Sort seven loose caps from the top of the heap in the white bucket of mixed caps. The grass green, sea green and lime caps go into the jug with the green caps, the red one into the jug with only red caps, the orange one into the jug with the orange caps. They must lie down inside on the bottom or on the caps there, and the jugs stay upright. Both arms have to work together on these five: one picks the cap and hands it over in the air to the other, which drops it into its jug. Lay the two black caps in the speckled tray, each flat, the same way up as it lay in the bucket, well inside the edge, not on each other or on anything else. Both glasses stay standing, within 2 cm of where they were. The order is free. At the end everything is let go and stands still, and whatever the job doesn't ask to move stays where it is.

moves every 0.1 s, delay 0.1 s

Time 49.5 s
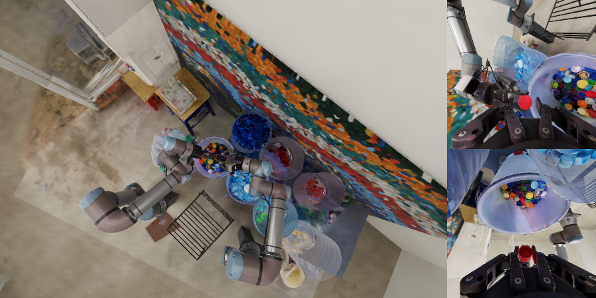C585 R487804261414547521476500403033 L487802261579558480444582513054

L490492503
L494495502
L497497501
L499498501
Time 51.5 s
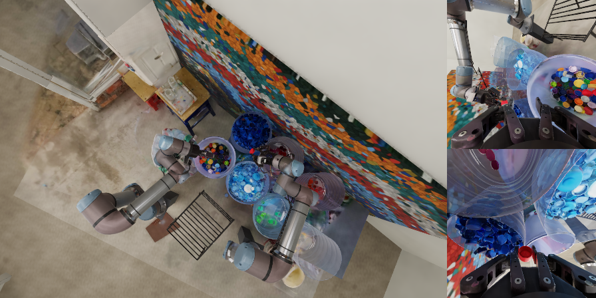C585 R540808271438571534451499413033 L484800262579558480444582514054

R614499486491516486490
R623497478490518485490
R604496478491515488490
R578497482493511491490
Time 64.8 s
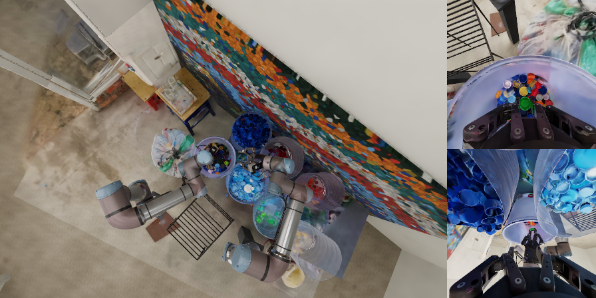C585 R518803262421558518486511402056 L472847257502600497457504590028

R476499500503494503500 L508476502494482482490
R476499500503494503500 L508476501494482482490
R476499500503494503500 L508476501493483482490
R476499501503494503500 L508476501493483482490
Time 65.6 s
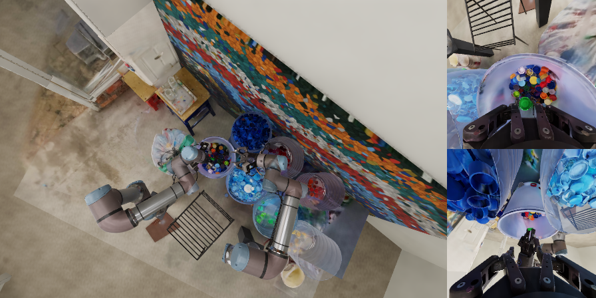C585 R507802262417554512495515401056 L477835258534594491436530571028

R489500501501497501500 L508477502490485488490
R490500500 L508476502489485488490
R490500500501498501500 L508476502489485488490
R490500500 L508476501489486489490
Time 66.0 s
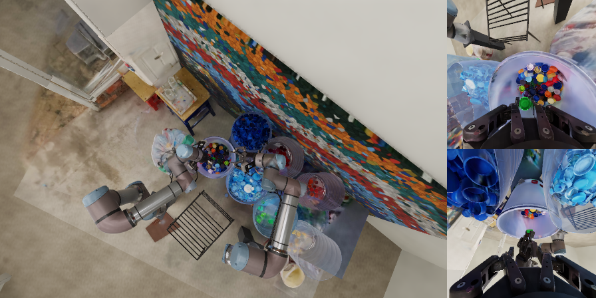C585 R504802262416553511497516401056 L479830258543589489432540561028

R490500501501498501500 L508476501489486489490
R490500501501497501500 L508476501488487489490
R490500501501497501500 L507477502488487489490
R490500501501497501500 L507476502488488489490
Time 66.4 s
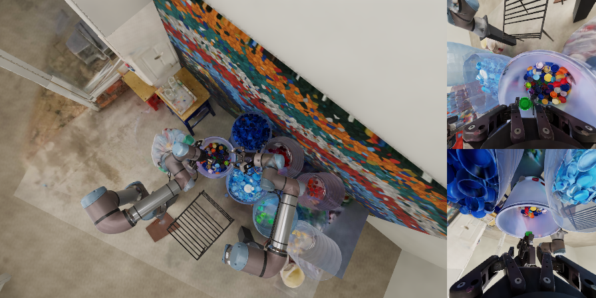C585 R502802262415552510499517401056 L482824259554583486430554547028

R490500501501497502500 L507476502488488489490
R491500500 L507477502488489490490
R491500500 L507478502488489490490
R491500500501498501500 L507479502489490491490
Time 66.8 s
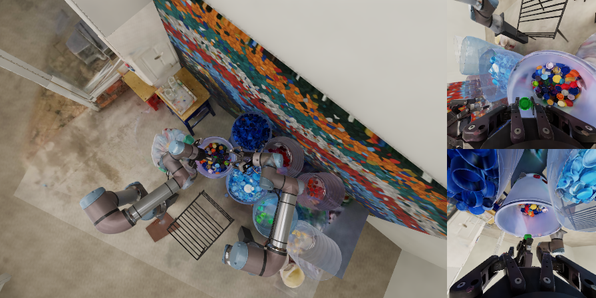C585 R500802262415551509501517402056 L483819259562577485431563536028

R492500501 L507481501489491492490
R492500501 L506483501491493493490
R493500501501498501500 L505485501492495493490
R493500501 L504486501494496494490
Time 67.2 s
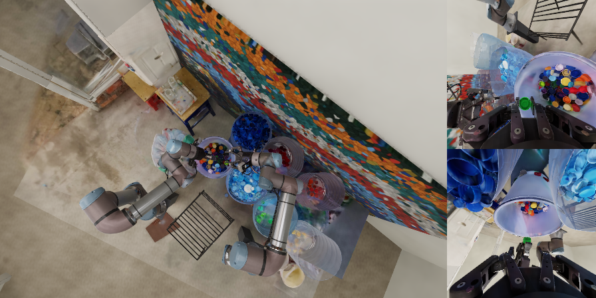C585 R498802262414551508502518402056 L486813260569570483434571523028

R493500501 L504487501496498494490
R493500501 L504488501497498495490
R494500501501498501500 L504489501498499495490
R494500501 L503490501498499496490
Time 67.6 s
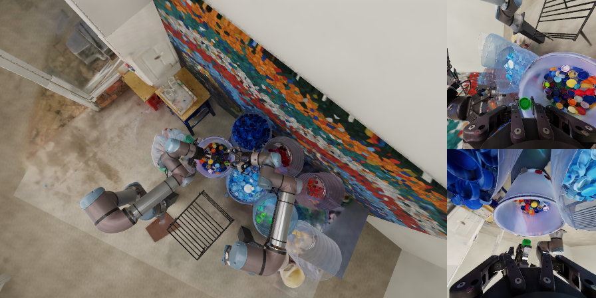C585 R497802262414550507503519402056 L487810260573566482437575518028

R495500501 L503490501498499496490
R495501500 L502491501498499496490
R496501500 L502492501498499497490
R496501500 L502493501499499497490
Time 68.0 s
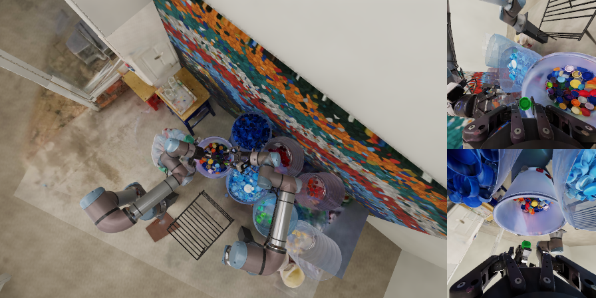C585 R496802262413549506504519402056 L487808260575563481439578517028

R496501500 L502493501
R496501501 L502494501499500497490
R496501501 L502494501
R497500501500499500500 L501495501
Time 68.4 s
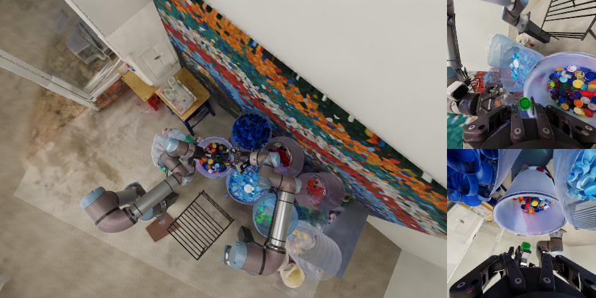C585 R496802262413549506504519402056 L488806260577561481441579516028

R497501500 L501495501499500498490
R497501500 L501495501
R497500500 L501495501499499498490
R497500501 L501495501
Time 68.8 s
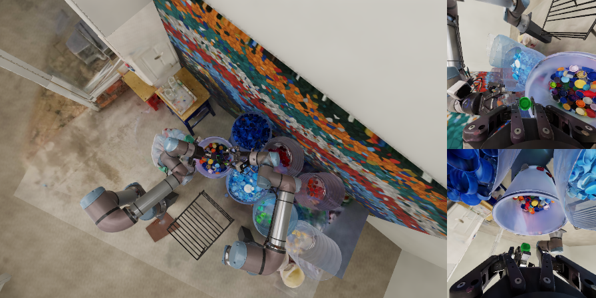C585 R495802262413549506504519402056 L488805260578560481442580515028

R497500501500499501500 L501495501
R498500501 L501496501499500498490
R498500500 L501496501
R498500500 L501496501
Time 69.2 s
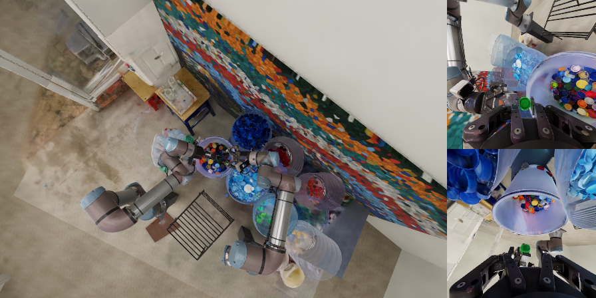C585 R495802262413549505505519402056 L489804260578559481443581514028

R498501500 L501497501
L500497500
L500498500
hold
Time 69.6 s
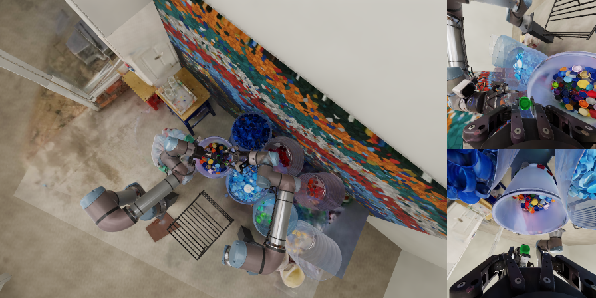C585 R494802262413548505505519402056 L489804260579558480443581514028

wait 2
R497501500
R495501500
R493502500
R492502500
R492502499
R493501499
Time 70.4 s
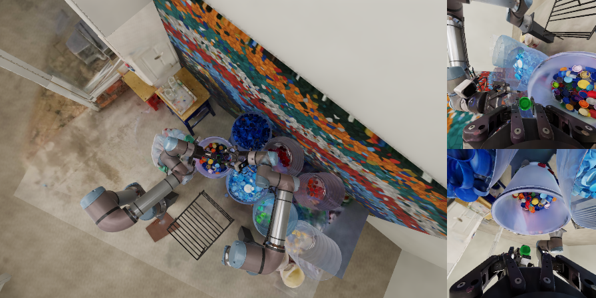C585 R493802262413548505505520402056 L489803260579558480444581514028

R494501499
R494501499
R495501500
R495501500
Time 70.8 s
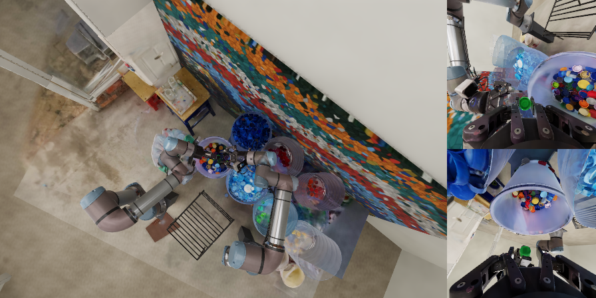C585 R491803262413548505505519402056 L489803260579558480444581514028

R495501500
R496502500
R496502500
R496502500
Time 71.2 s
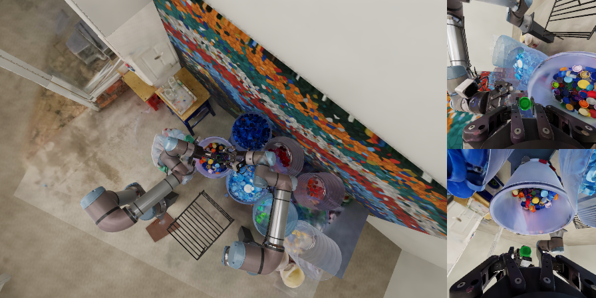C585 R490803262413548505505520402056 L489803260579558480444581514028

R496502500
R496502500
R496503499
R497503499
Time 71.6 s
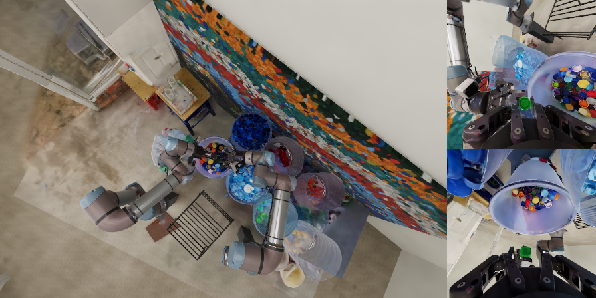C585 R489803262413548505505520402056 L489803260579558480444581514028

R497503499
R497502500
R496502500
R497501500
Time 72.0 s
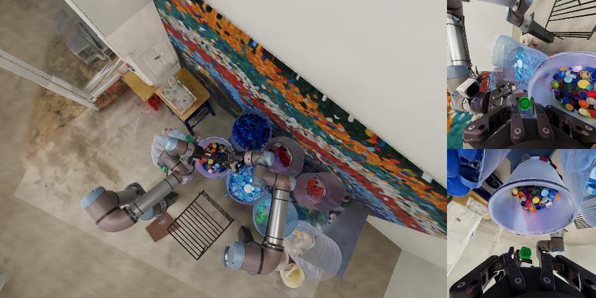C585 R488804262413548505505520402056 L489803260579558480444581514028

R498501500500500500460
R499501500500500500460
R500501500500500500460
hold
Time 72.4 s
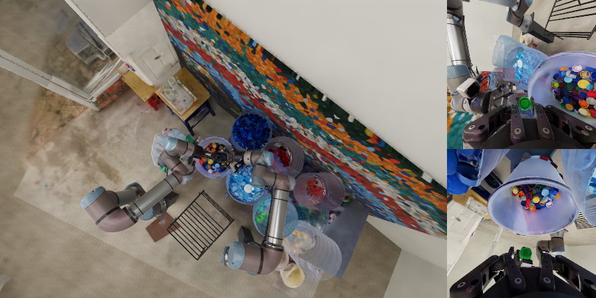C585 R487804262413548505505520402048 L489803260579558480444581514028

R500500500500500500460
R500500500500500500473
R500500500500500500472
R500500500500500500472
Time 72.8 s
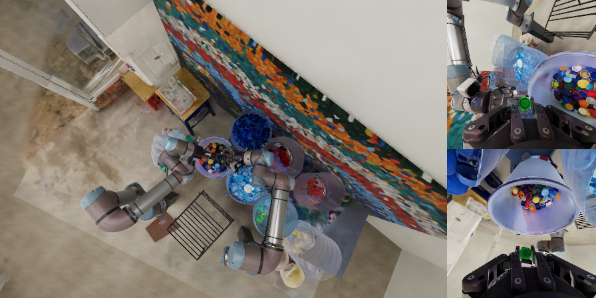C585 R487804262413548505505520402028 L489803261579558480444581514028

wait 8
L500500500500500499529
L500500500500500499529
L500499500500500499529
L499499500500500499529
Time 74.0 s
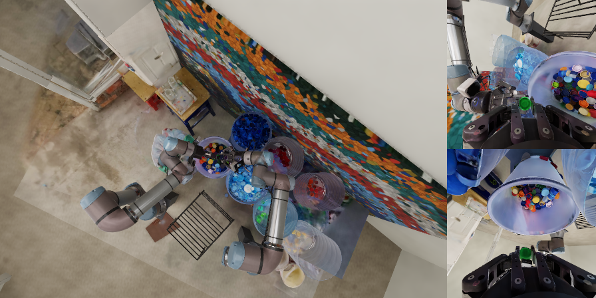C585 R487804262413548505505520402028 L489803261579558480444582514029

L495496501500500500527
L490493503500499500512
L486490504
L483487504
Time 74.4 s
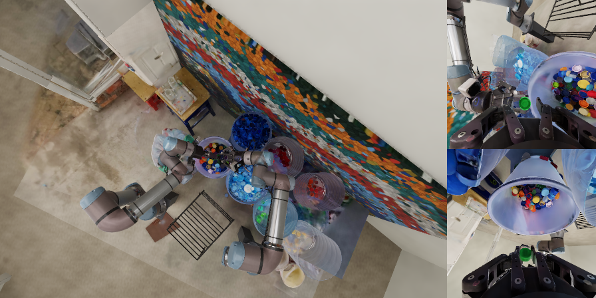C585 R487804262413548505505520402028 L488803261579558480444582514057

L486489503
L490492502
L494494502
L497496501
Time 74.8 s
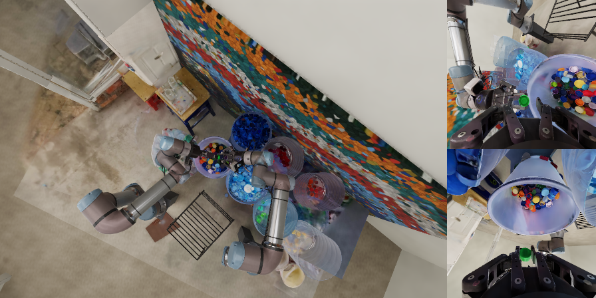C585 R487804262413548505505520402028 L485801261579558481444582513057

L499497501
L499498501
L500498501
hold
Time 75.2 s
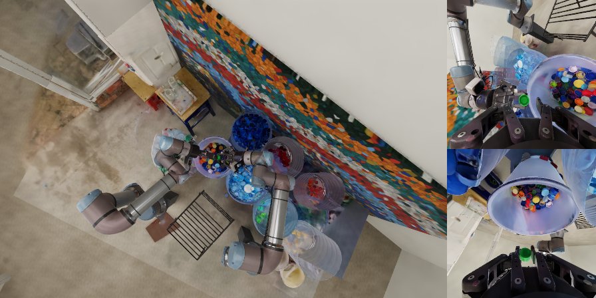C585 R487804262413548505505520402028 L484800261579558481444582513057

hold
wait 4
R509498497500501498490
R535493487498505494490
R572487471496511487490
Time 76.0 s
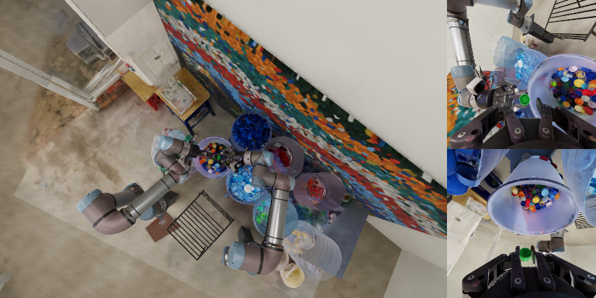C585 R488804262413549505505520402028 L484800262580557481444582514057

R614481447492518479490
R600484452493516481490
R625483428490522476490
R594488442492517482490
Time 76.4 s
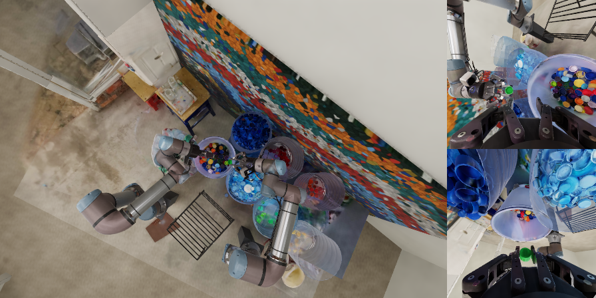C585 R509801253421560512497515401028 L484800262580557481444582514057

R616488415489524476490
R588492432491519482490
R607493402487526476490
R581495421489521482490
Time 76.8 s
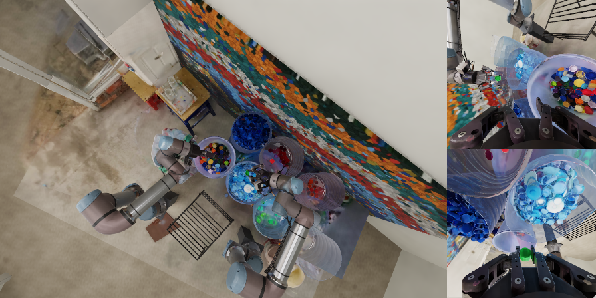C585 R534798236436574519482509402028 L484800262580557481444582514057

R595497392485528477490
R570499414488522482490
R578501389485528478490
R556502414488522483490
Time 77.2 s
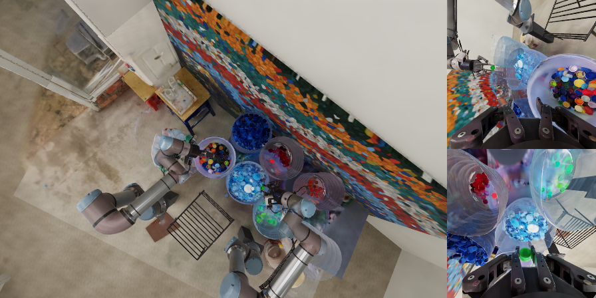C585 R556797214454586521464504407028 L484800262580557481444582514057

R559504394485526480490
R555506386484529480490
R542506408487523484490
R535507412487522485490
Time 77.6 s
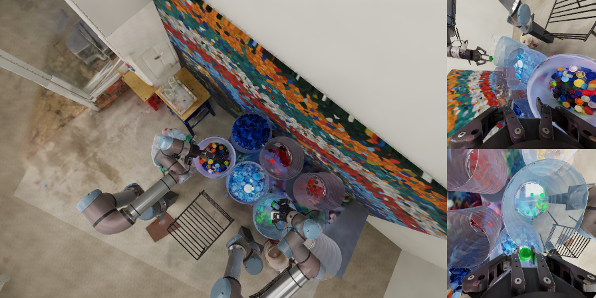C585 R570797190473595518445501416028 L484800262580558481444582514057

R524506432490518489490
R515505452493512492490
R509503470496508495490
R504502483498504498490
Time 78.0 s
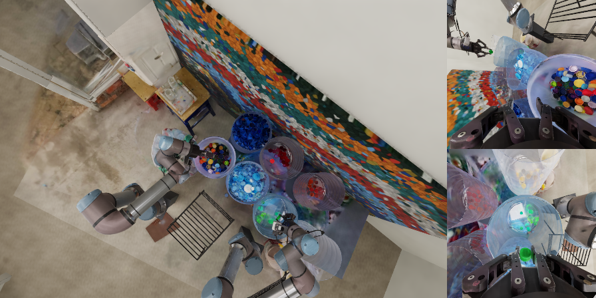C585 R577799172486598513433500426028 L484800262580557481444582514057

R502501492
R501501496
R500501498
hold
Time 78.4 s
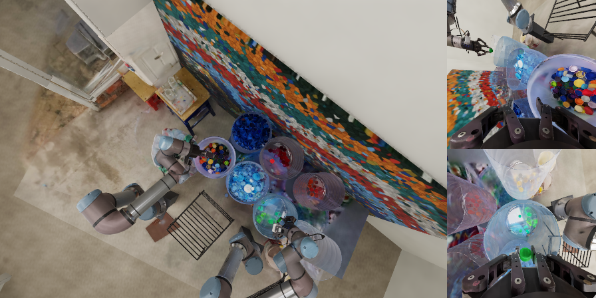C585 R578799169487598512431500428028 L484800262580557481444582514057

hold
hold
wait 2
R501505500495500494490 L499506501505504502488
R501510499489500489490 L499512503510507504488
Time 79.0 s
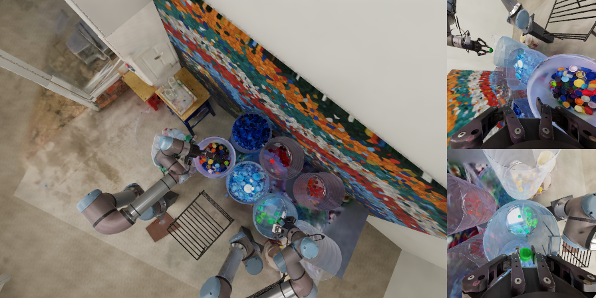C585 R578799169487598512431500428028 L484800262579558481444582514057

R502515499484500483490 L499517504516511506488
R502518499481500480490 L499520506519514507490
R502519499480500478490 L499522506522516508495
R502520500479500477490 L499523507523518509500
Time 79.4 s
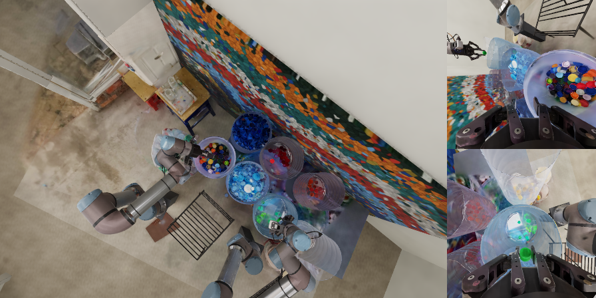C585 R578802168499600500431499428028 L484804262575563481442577527044

R502520500479500477490 L498524507523519510500
R502520500479500477490 L498524507523521511500
R502520500479500477490 L498524507523522511500
R502520500479500477490 L498524507523523511500
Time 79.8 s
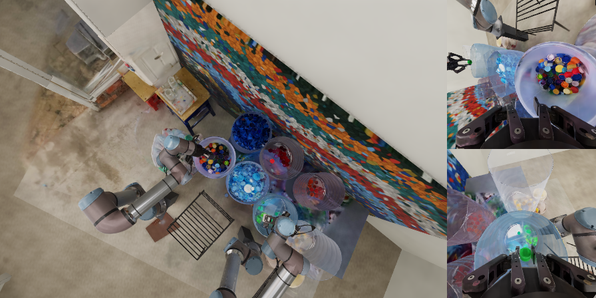C585 R578807168517597482431499428028 L483809264567572483443565550044

R502515500484500482527 L498523506522523511500
R501510500489499487527 L498523506522524512500
R501505501494499493527 L498522506521525512500
R500503501497499496527 L498522506520525512500
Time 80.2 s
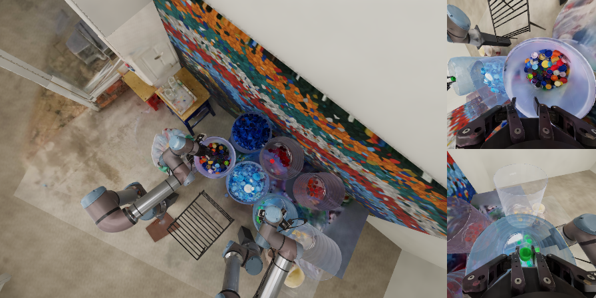C585 R579811168532590469430500428032 L483815265557581486449549571044

R500496501504500504519 L498521507519526512500
R499491501510500510505 L499521507518527512500
R499486502515500516500 L499521507518527512500
R499481503519500519500 L499521506517528512500
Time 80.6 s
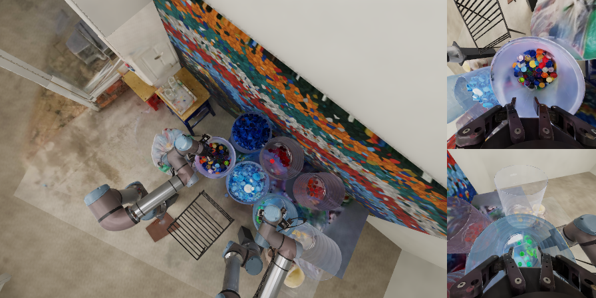C585 R579811168530591470431499428055 L482821267545588488462531587044

R499479503521500521500 L498521506516528512500
R499477504522500522500 L498521506515529513500
R499476504523500522500 L498520506514529513500
R498476504523500522500 L498520506513529513500
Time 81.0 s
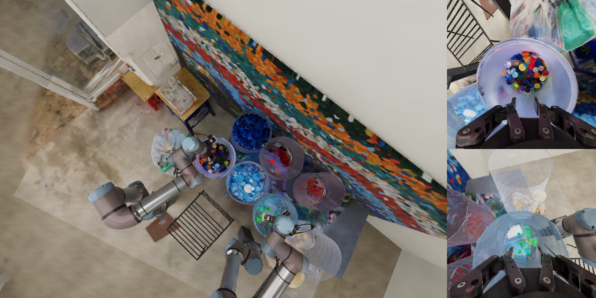C585 R578807168514598485431499428055 L482826268534594491481516597044

R498475504523500522500 L498520506512530513500
R498475503523500522500 L499520506512530513500
R495479507519500518500 L499520507512530513500
R492484511514500513500 L499520507512530513500
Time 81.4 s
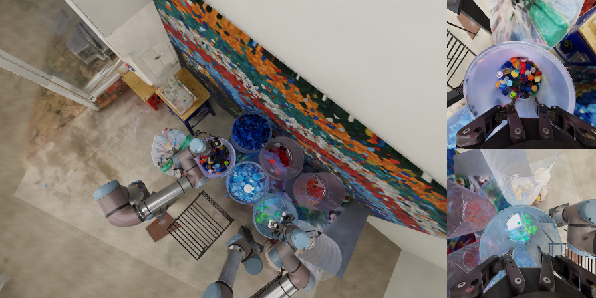C585 R578802169495600503431498428055 L481831270521598495504504600044

R489488515510500509500 L499520507512530513500
R486491517506499507500 L498520507512530513500
R485493518505499506500 L498520507511530513500
R484495518504499505500 L498520507511530513500
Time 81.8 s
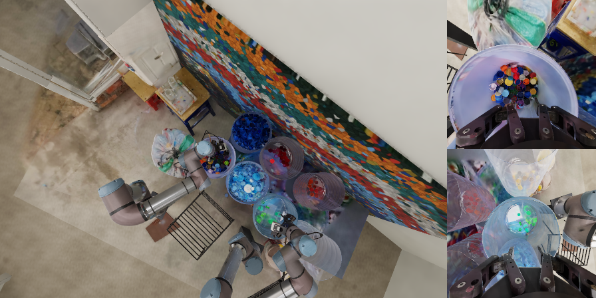C585 R576799171486598512431499428055 L481835271511599500526497597044

R483496519503499505500 L499520507510530511500
R483496519503499504500 L499521507510531510500
R483497519503499504500 L499522507509531508500
R483497519503499505500 L499523507509532507500
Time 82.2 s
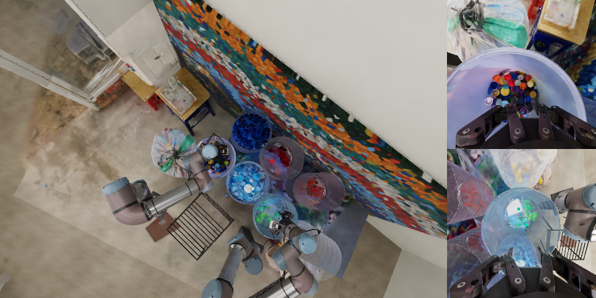C585 R572799175482597514432498427055 L480840273502600507550493586044

R483497519503499505500 L499523507508532506500
R483497519503499505500 L499523507508532506500
R483497519503499505500 L499524507508532506500
R484497519503499504500 L500523507508531506500
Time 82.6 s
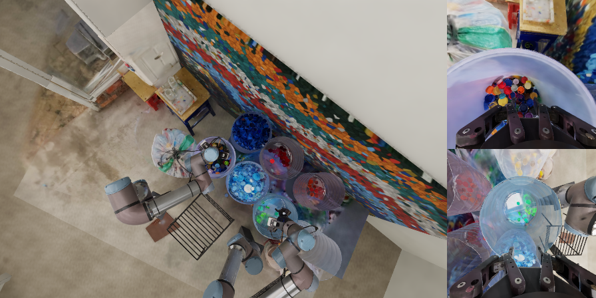C585 R567798180477596516432496426055 L480846274499599515573490567044

R488497515502500503500 L500518505506524505500
R489497514502500503500 L500517505506522505500
R489497514502500503500 L500516505505520505500
R490498513502499503500 L499515505505518504500
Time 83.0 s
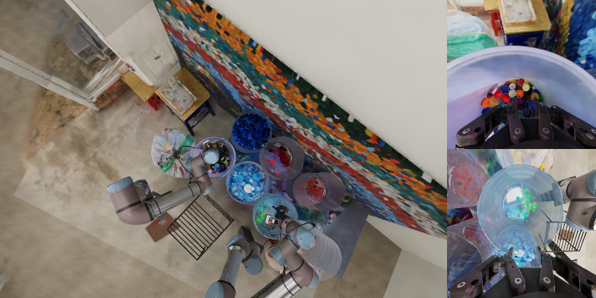C585 R564798183474595517433495426055 L480851276499598521587491549044

R490498513503499503500 L499515505504518504500
R490498512503499502500 L499514504504517504500
R491498511502499502500 L500513504504516504500
R492498510 L500512504504514504500
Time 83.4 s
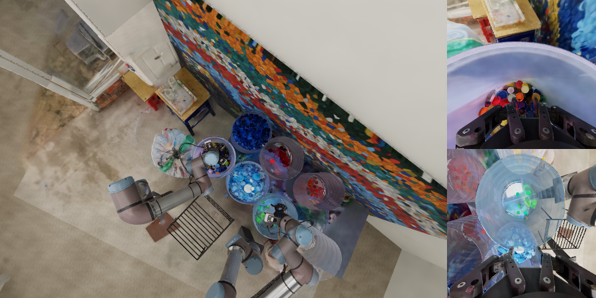C585 R561798186472594518433494426055 L480854277499597524593492535044

R492498509502500502500 L500511503503512504500
R493497509 L500510503503511503500
R494497509 L500510503503510503500
R494498508502500502500 L500509503503509503500
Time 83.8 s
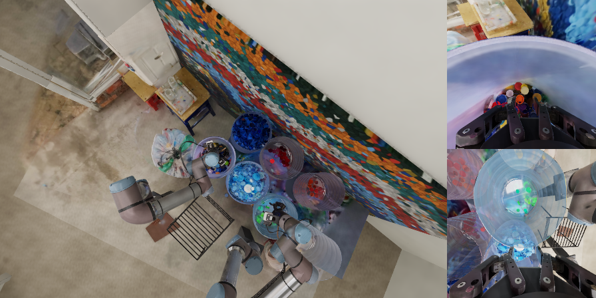C585 R559798188470594518434494425055 L480857278499596527597494525044

R495498508 L500508503502508503500
R496498507 L500507502502508502500
R496498506 L500506502501506502500
R497497505 L500505502501506502500
